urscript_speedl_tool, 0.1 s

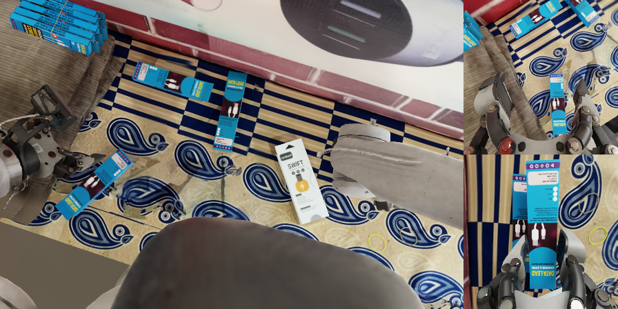R 313 957 92, 49 87 -9, -17 0 -99, 42. L -261 861 176, 54 71 46, 65 0 -76, 90. Camera 1013, 0 99 16, 100 0 0

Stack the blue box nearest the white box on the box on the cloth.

speedl(in_tool([-0.017, -0.091, 0.038, -0.10, -0.01, 0.18]), a=5) # right
rq_move(181) # right
speedl(in_tool([0.000, 0.000, 0.000, 0.00, 0.00, 0.00]), a=5) # left
rq_move(64) # left
